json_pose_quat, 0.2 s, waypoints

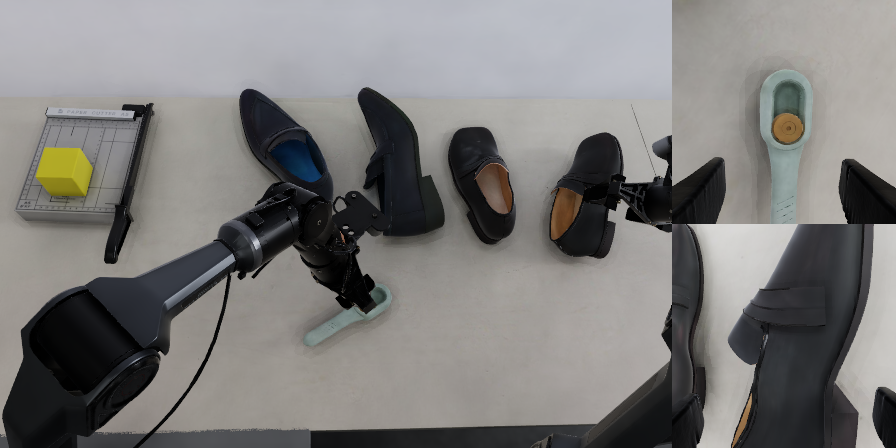R 418 -504 106, 46 32 -83, -12 -90 -41, 95. L 284 -56 111, -1 -34 -94, -83 -53 20, 61. Camera -11 3 859, 47 -5 -88, -4 -100 4
{"right": {"position": [0.418, -0.504, 0.106], "rotation": [0.193, -0.950, 0.107, -0.219], "gripper": 0.095}, "left": {"position": [0.284, -0.056, 0.111], "rotation": [0.157, 0.870, -0.461, 0.075], "gripper": 0.061}}

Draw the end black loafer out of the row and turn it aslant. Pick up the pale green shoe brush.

{"left": {"position": [0.285, -0.067, 0.099], "rotation": [0.162, 0.868, -0.463, 0.078], "gripper": 0.060}}
